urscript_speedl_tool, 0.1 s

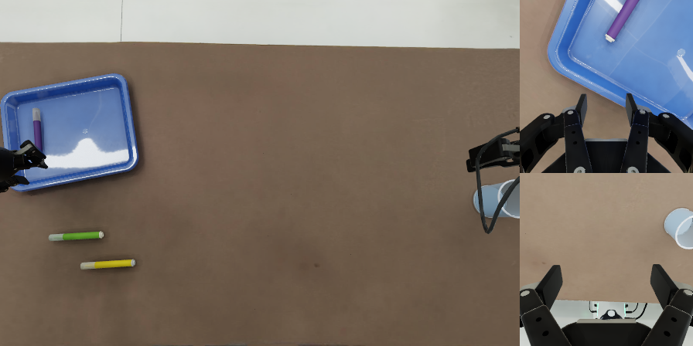R 400 544 94, -3 100 -8, 100 3 1, 88. L -504 771 116, 0 100 2, 74 -1 67, 51. Camera 865, 2 99 15, 100 -2 0

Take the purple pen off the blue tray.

speedl(in_tool([0.000, 0.000, 0.000, 0.00, 0.00, 0.00]), a=5) # right
rq_move(0) # right
speedl(in_tool([0.215, -0.007, 0.039, -0.01, 0.01, 1.08]), a=5) # left
rq_move(105) # left
